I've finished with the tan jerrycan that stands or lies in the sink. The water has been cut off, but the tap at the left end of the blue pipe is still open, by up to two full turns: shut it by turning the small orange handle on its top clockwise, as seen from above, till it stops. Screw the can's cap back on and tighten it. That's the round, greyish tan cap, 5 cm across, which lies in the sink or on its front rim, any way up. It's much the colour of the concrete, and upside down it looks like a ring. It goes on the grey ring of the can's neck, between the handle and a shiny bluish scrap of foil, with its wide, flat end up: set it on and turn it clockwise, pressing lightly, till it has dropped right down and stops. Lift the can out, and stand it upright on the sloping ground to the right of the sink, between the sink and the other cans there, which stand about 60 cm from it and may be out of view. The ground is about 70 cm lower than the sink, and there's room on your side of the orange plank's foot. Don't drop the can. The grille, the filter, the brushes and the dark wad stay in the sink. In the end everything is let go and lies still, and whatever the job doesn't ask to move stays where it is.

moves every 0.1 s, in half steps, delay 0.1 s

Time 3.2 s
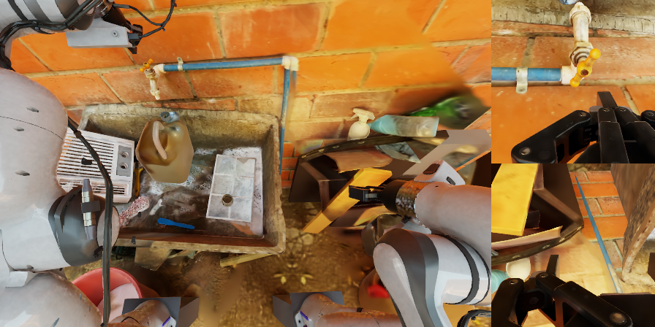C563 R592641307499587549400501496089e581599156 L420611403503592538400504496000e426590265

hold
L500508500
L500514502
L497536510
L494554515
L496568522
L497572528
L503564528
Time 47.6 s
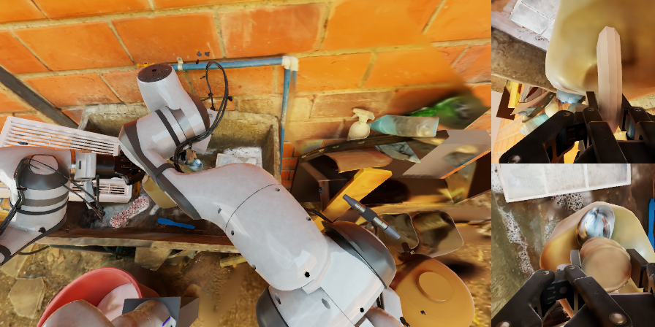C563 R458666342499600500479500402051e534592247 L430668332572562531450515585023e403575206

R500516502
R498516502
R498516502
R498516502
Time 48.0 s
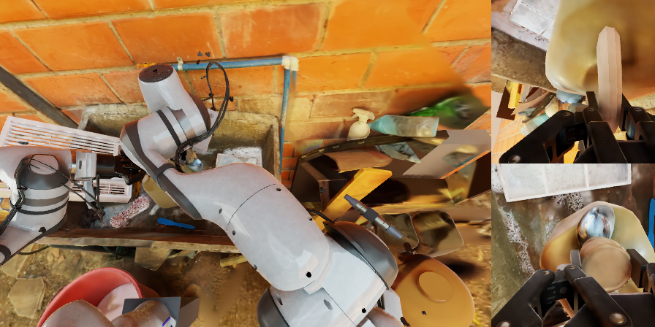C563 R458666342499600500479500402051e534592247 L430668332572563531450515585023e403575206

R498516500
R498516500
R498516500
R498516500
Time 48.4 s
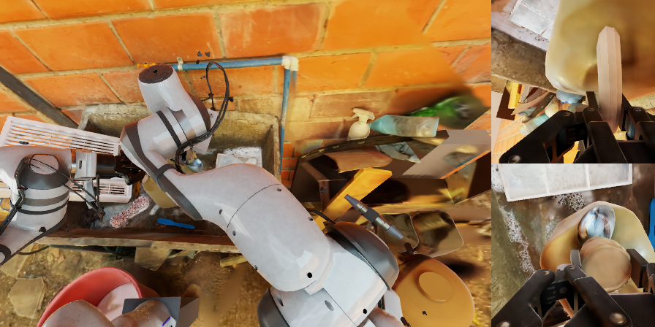C563 R458666342499600501480501402051e534592247 L430668332572563531450515586023e403575206

R498516500
R498516500
R498516500
R498516500
R498518500502516498490
R498522500502532498490
R498522498500574500490
R496522498500608500490
R496522498498634502490
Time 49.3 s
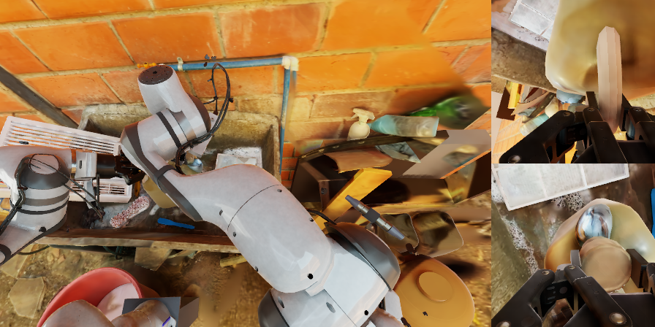C563 R458666342499600502461501408051e534591246 L430668332572563531450515586023e403575206

R494520497498648502490
R492514499498656502490
R490510501498658502490 L496502500
R490510503498660502490 L496502500
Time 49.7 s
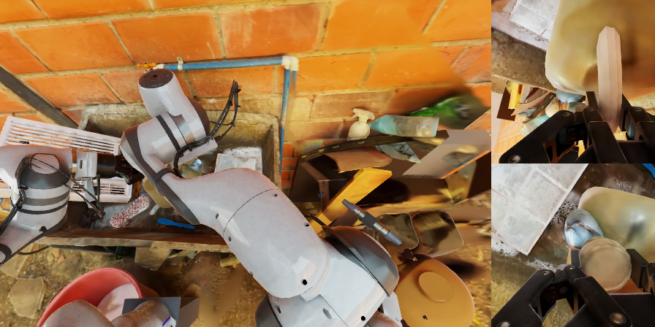C563 R459668341499600502410500457051e533592245 L431668332572563531451515586023e403575206

R492510503496662502490 L496502500
R491510505496658502490 L496502500
R493510505496654502490 L496502500
R493510505496626500490 L496502500
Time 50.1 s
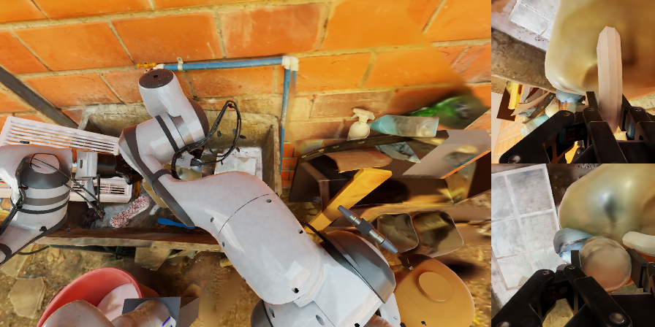C563 R458668341498600503406497534051e532592244 L431668332571563531451514586023e404575206

R493510505496598500490 L494502499
R495510506496562498490 L494502497
R497510506496540498490 L494502497
R499510508496526498490 L494502497
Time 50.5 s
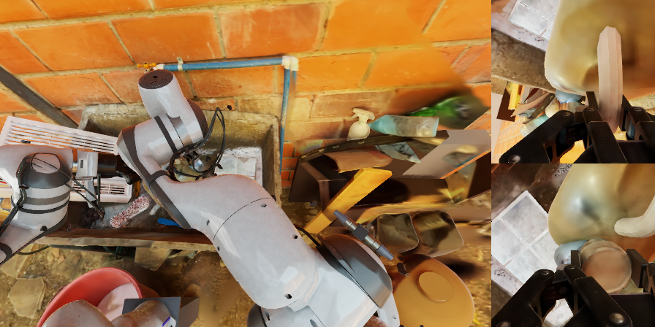C563 R457668341498600503428496569051e530593243 L431668332571563531451514586023e404575207

R501510508496520496490 L494502497
R501510508496516496490 L494502497
R501508508496516496490 L494502497
R501508508498512496490 L494502497
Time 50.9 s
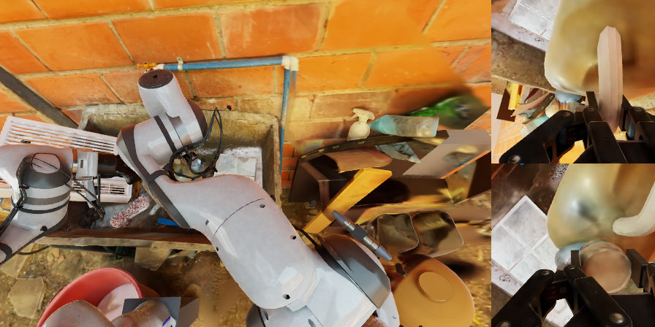C563 R457668340498600502432497574051e530593243 L431668332571563530451514586023e404575207

R501508508500506496490 L494502497
R503508508 L494502497
R503508508 L496502498
R503508508 L496502498
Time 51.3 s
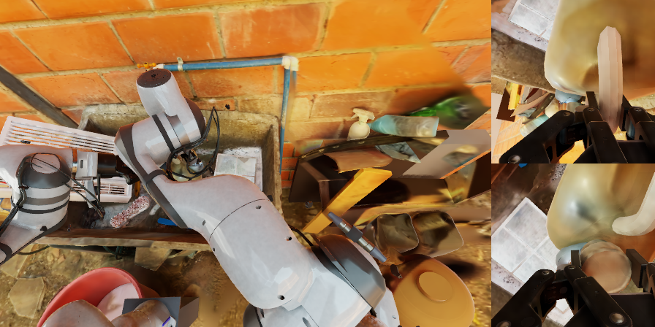C563 R457668340498600502434497575051e529594243 L431668332571563531450514586023e404575207

R503508508 L496500498
R503508508 L496500498
R502504504500502498514 L498500500500500500532
R500500500500500500508 L500498500500500500532
R500500500500500500508 L500498500500500500532
L512492497500504498523
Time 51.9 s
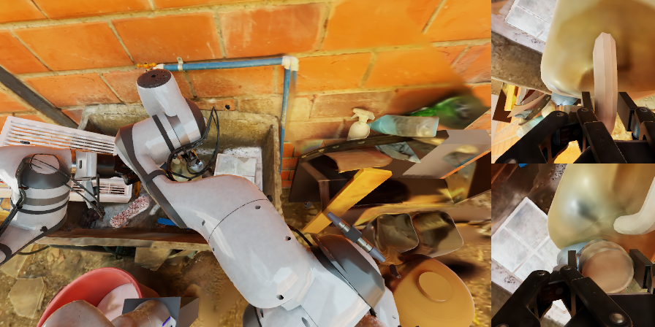C563 R458669341499600502435498576058e529594243 L429669333570564532448514584038e404575207

R494482497 L517482496502506496513
R492468497 L515474494502508496500
R494444497 L498458486502508496500
R494422495 L480444478502508496500
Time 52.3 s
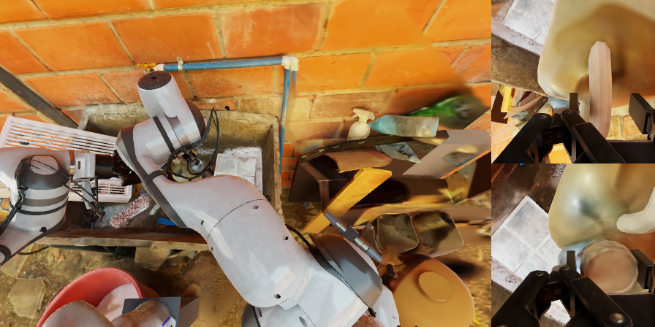C563 R458669341500600502435498576059e529595243 L427670332569565532447514584056e404575206

R473406493485504512500 L455420473502506498500
R453398491469514523500 L439402467500504498500
R424424498452524537500 L414390475501500506500
R404460510441532546500 L395386481501496512500
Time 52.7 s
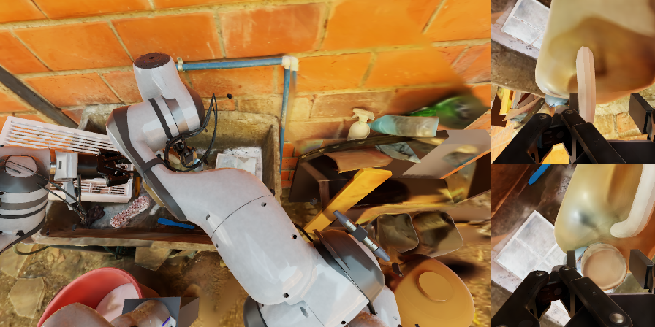C563 R454659337493599492440502580059e530596247 L416664330567566534446511584056e403575202

R415490519450526537500 L383388487500492518500
R431506523461520528500 L376392491500490522500
R452504517480510514500 L374396495499490524500
R465490508491502507500 L374398495497490526500
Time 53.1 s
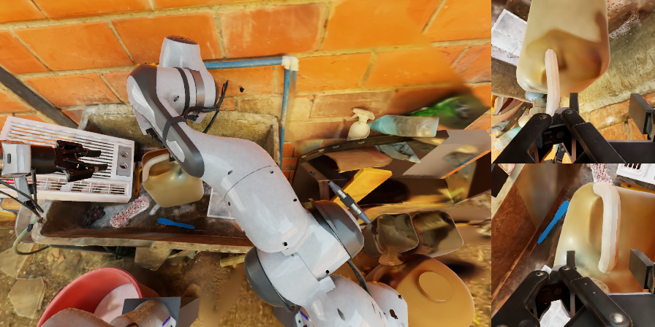C563 R444658338472591469451514586059e531605262 L394651330556572541439502579056e404576195

R474478501 L382406495495490526500
R482472500 L388412496495490524500
R487472505 L420434497494494517500
R491476505 L446450498493498513500
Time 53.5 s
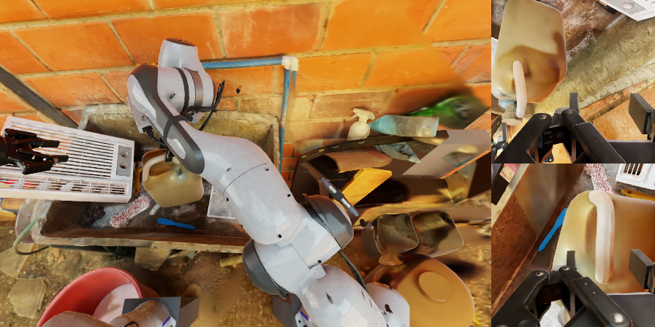C563 R441659338471590467451516586059e530610266 L373639329541578547433491574056e405576194

R495482508e505502507 L478470500489500507500
R497488506 L498482498490502501500
R498496502 L508486497490504499500
L513488495492504497500
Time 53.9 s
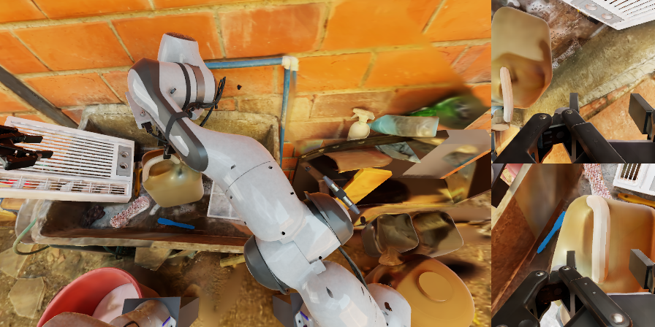C563 R441656339470589467451515586059e531611267 L367636330536580548432488572056e406576196

R496502498 L513486493492506497500
R498502498 L515484494492506497500
Re499492492 L513486495494504497500
L510490497
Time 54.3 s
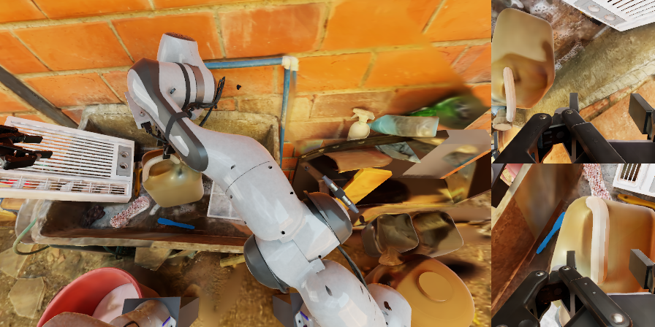C563 R441656339470589467451515586059e531611268 L367635329537581546432490573056e406575197

L510496499
L508500501
L506500501
hold
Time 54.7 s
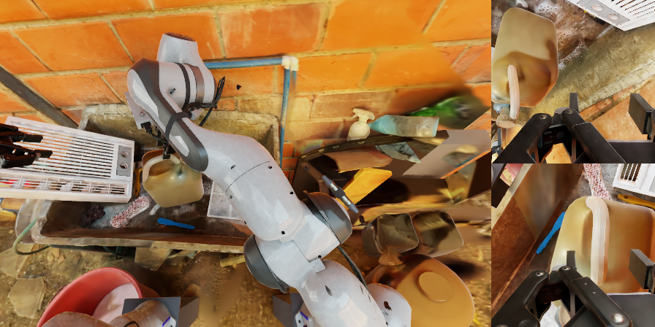C563 R440656339470589467451515586059e531611268 L369634329538581544433491574056e406575197

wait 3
R498508498500502500500
R494516495
R485536490500506500500
R477554488502508502500
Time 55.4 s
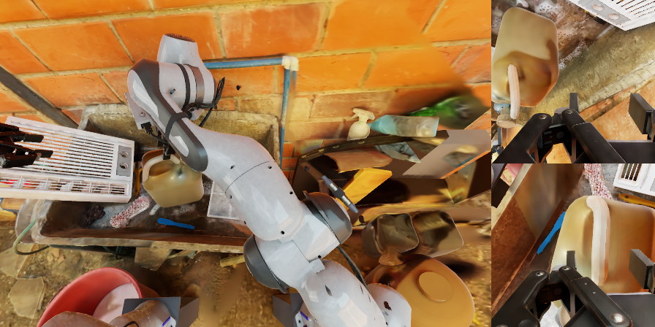C563 R440657339470589466451516586059e530611267 L369634329538581544433491574056e406575197

R474560483502508502500
R480558478
R490538479
R498522484
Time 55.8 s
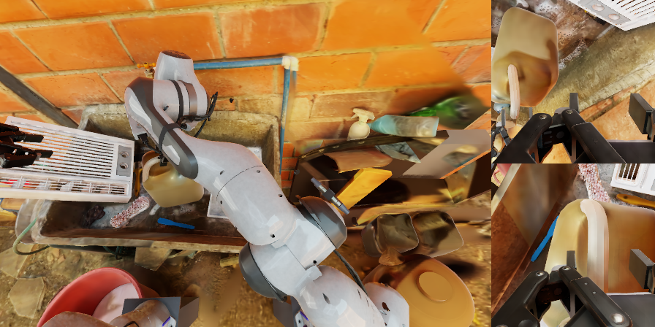C563 R436667337469589468454516587059e528611264 L369634329538581544433491574056e406575197

R505506490
R509498495
R508496497
R506496497
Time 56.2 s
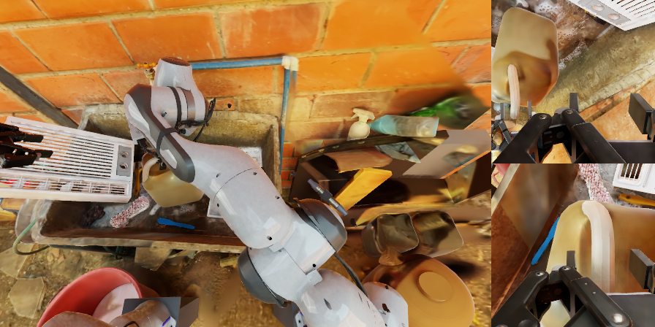C563 R435669336469589467455516588059e527610263 L369634329538581544433491574056e406575197

R504498496502498502460
R504498496502498502460
R504498498502498502460
R504500498502498502460
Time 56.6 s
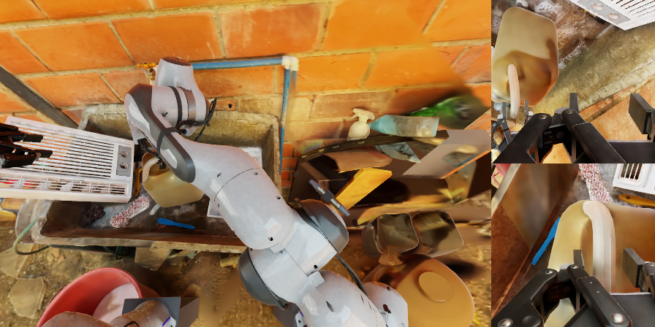C563 R435669336468589468455516588042e527609262 L369634329538581544433491574056e406575197

R502500498502498500463
R502500498500498500473
R500488500500500500476
R500476500500500500476
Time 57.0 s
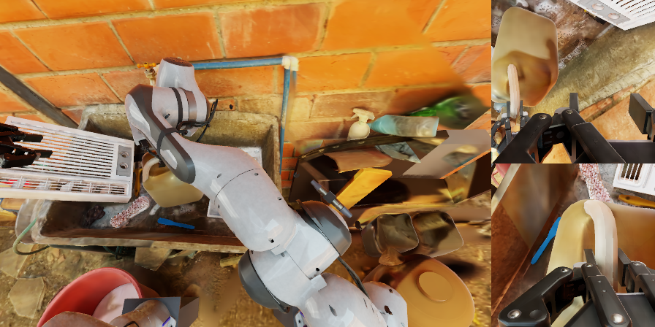C563 R436668335468589468454515588025e528608261 L369634329538581544433491574056e406575197

R508440497500500500476
R517404494
R549372479
R576354468
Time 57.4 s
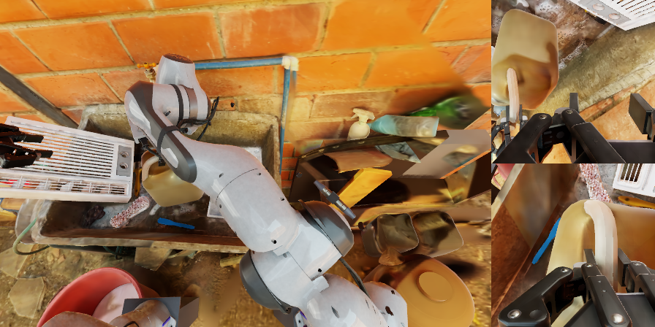C563 R437664335467589468454514587025e529605260 L369634329538581544433491574056e406575197

R599350456
R610354445
R615360436
R616366434
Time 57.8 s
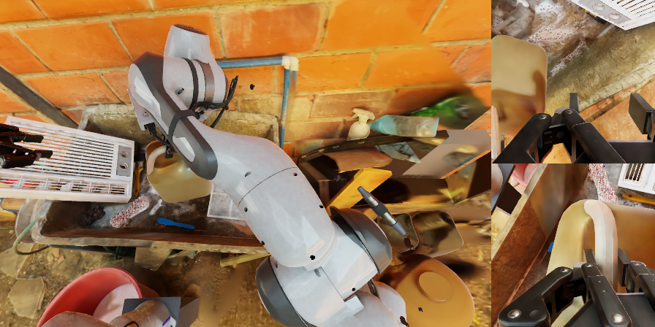C563 R450644332468590470454513588025e537594254 L369634329538581544433491574056e406575197

R609374435
R603380439
R580402450
R556424462
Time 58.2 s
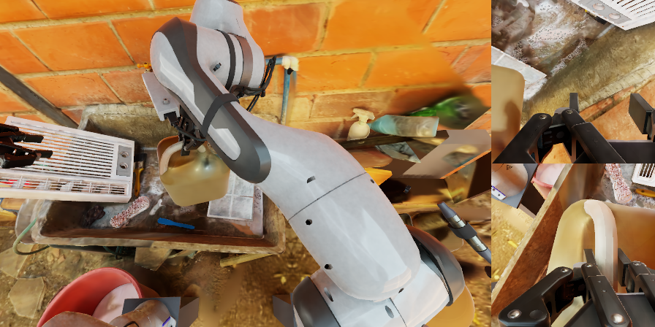C563 R466627325468589469453514587025e548583247 L369634329538581544433491574056e406575197

R531452475
R512470485
R503480492
R498482496
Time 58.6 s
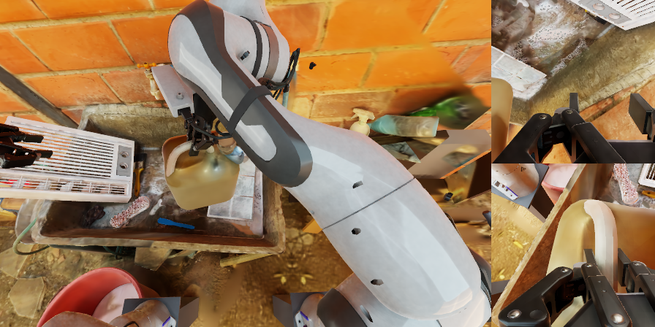C563 R471622321467588467452514587025e554580243 L369634329538581544433491574056e406575197

R498480498
R500476500
R500476500
R500478502
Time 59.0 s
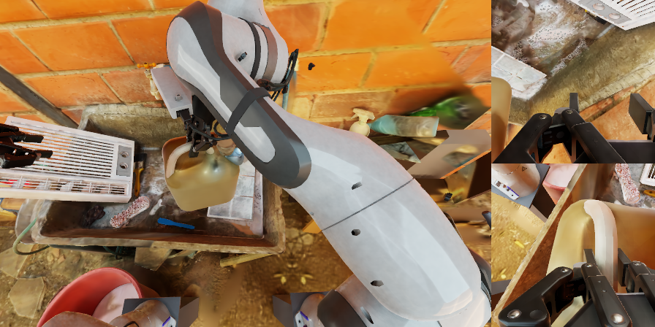C563 R471622320467589467453515587025e554580243 L369634329538581544433491574056e406575197

R500486502
R500494502
hold
R500506504
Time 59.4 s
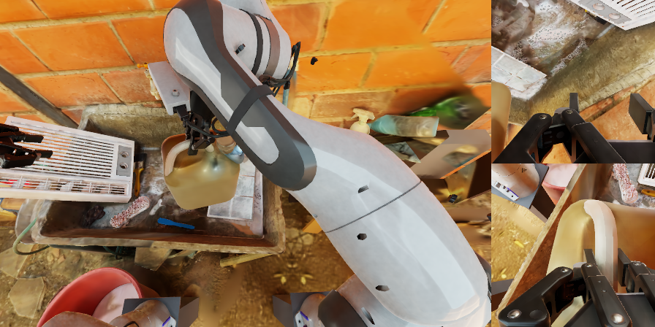C563 R471619320467589468454514588025e554579243 L369634329538581544433491574056e406575197

R500506504
R498506504
R498506504
R498504504
R500502504
hold
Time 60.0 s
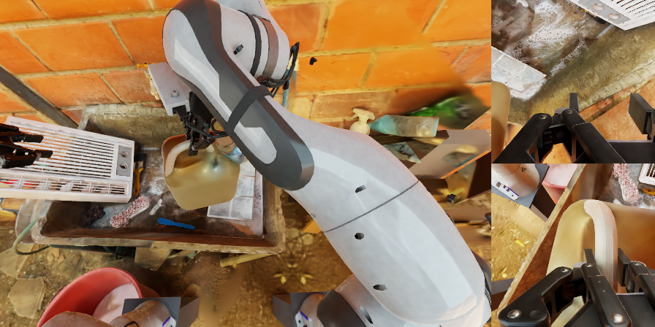C563 R471620320468589468454515588025e554580243 L369634329538581544433491574056e406575197

hold
hold
hold
hold
hold
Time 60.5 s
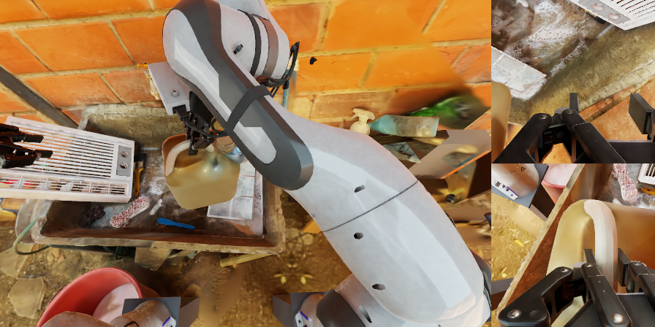C563 R472620321468589468454515588025e554580243 L369634329538581544433491574056e406575197

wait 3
R517500496
R533500491500496500490
R587500481500494500490
R634500468500492502490
R680498453498490504490
R706496436495488506490
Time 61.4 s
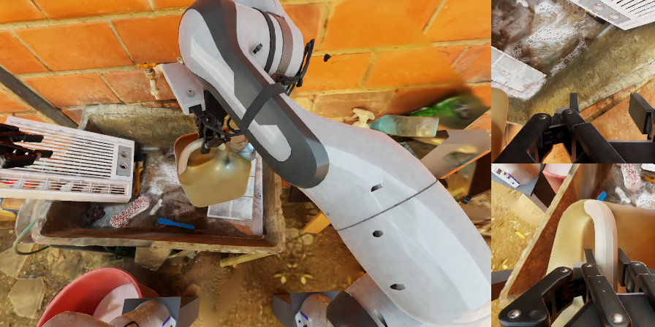C563 R482620322471591469454515587025e559578242 L369634329538581544433491574056e406575197

R715500422495486508490
R714506416495484510490
R708510416497484510490
R702514417497484510490
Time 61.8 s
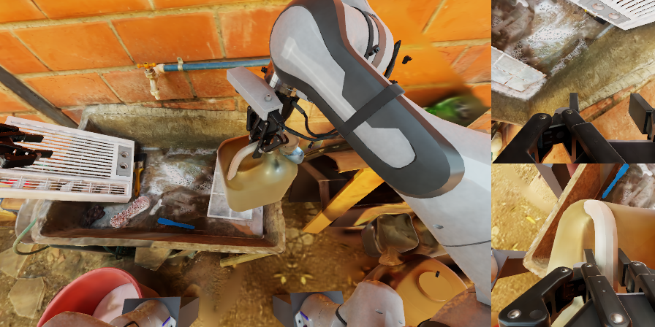C563 R515618318473591468451516586025e580573233 L369634329538581544433491574056e406575197

R698518421499484508490e640510412
R693520422499482508490e622516416
R691520428499482506490
R686520431502482504490
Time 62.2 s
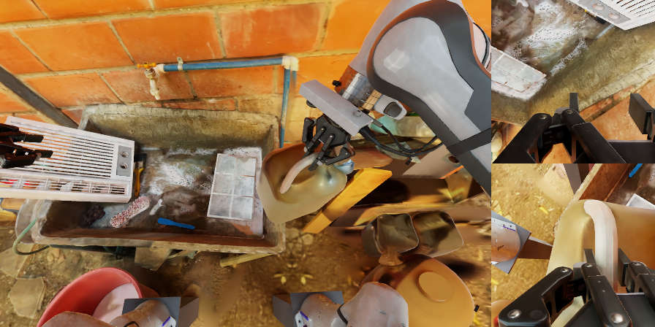C563 R548617310472589465447516583025e598573223 L369634329538581544433491574056e406575197

R684520435502482504490
R685520439502482504490
R685530441502480504490
R683540445502480504490e552526449
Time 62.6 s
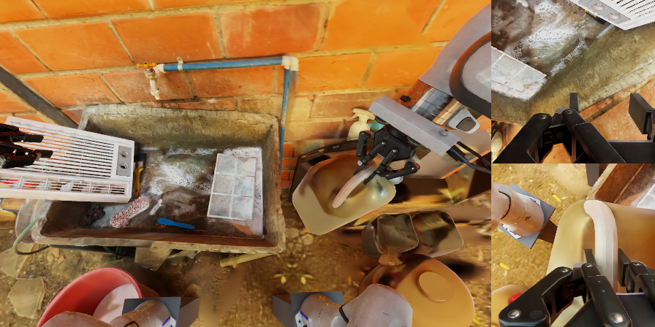C563 R580617302474589464443516580025e609576214 L369634329538581544433491574056e406575197

R671570446502480502490e546526449
R660598449500480502490
R630640452500478500490
R605670457500478500490
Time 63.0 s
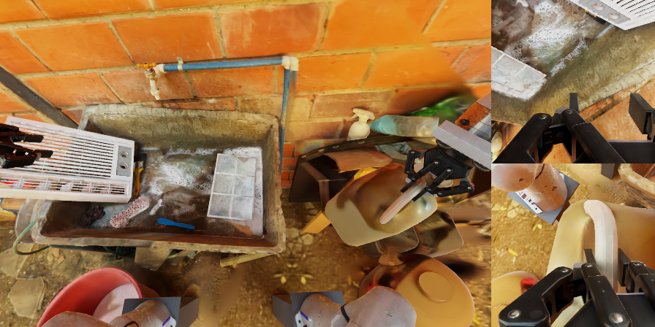C563 R610625294475589462439516578025e615579207 L369634329538581544433491574056e406575197

R566700465502480500490
R539716470502480502490e533528457
R519726472504480502490e525522469
R509728473504478502490
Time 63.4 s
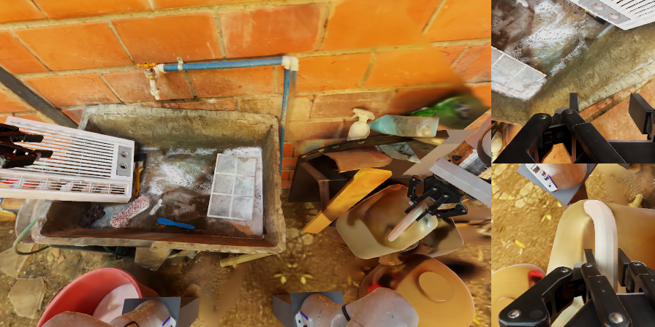C563 R626650288477589460437518576025e620583201 L369634329538581544433491574056e406575197

R507728473504478500490
R505726472504480500490
R505726474502480500490
R503724476502478500490e506490573
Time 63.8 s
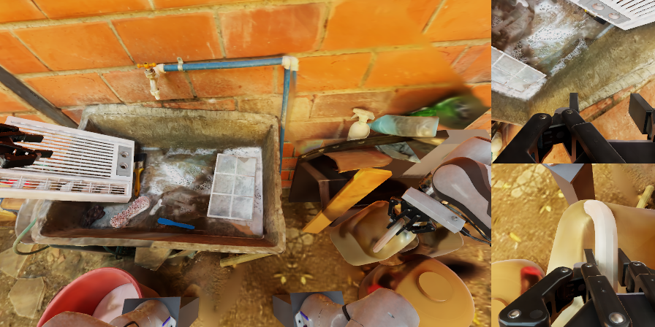C563 R632682284479589460435518574025e622584201 L369634329538581544433491574056e406575197

R498722478500478500490e509490602
R498718478498476498490
R496716477497476494490
R492714479497476494490
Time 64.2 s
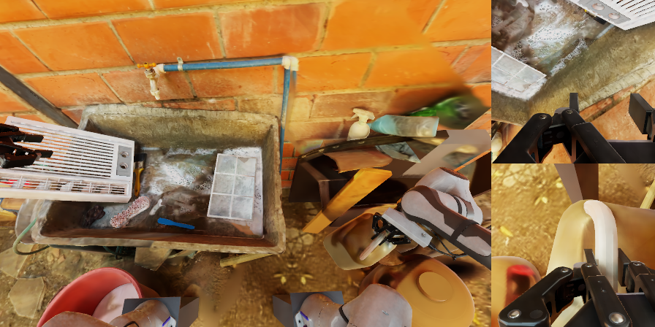C563 R636715280480590460433517573025e627586211 L369634329538581544433491574056e406575197

R478712482498478496490
R461716486500482500490
R445722492500486504490
R434728497501488508490
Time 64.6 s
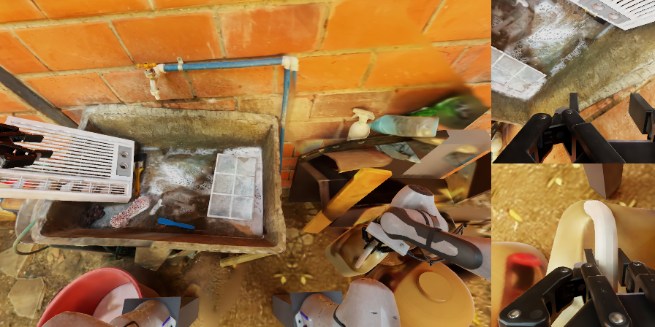C563 R643743274490590457431525568025e638595224 L369634329538581544433491574056e406575197

R423732502501488508490
R417732503501488508490
R413730505499488506490e577710571
R409728504500488504490e560716563
